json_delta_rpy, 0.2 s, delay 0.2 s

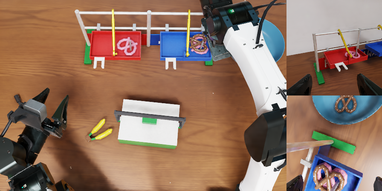R 453 -181 193, 38 -24 -90, -91 -29 -30, 76. L 257 257 239, 93 -36 -4, -36 -93 0, 51. Camera 28 32 901, 33 1 -94, 1 -100 -1

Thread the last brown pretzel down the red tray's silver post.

{"right": {"position": {"x": -4.7, "y": -13.3, "z": 1.9}, "rotation": {"roll": -0.7, "pitch": 1.9, "yaw": 6.9}, "grip": 0.82}, "left": {"grip": 0.57}}
